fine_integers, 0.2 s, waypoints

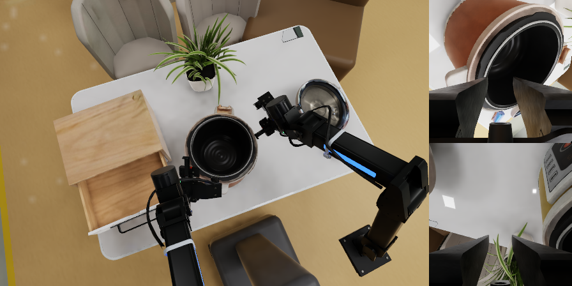R 495 -158 257, 50 -8 -86, -15 97 -18, 30. L 406 158 292, 37 -44 -82, 77 -34 54, 30. Camera 271 151 1064, 26 -11 -96, -39 -92 0
49495,-15810,25654,-2615,26108,-1842,2967,40624,15834,29167,21695,13047,1325,2954

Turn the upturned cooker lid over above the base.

49306,-21377,21492,-1885,26794,-3791,3500,39830,13423,32779,17384,15724,157,3028
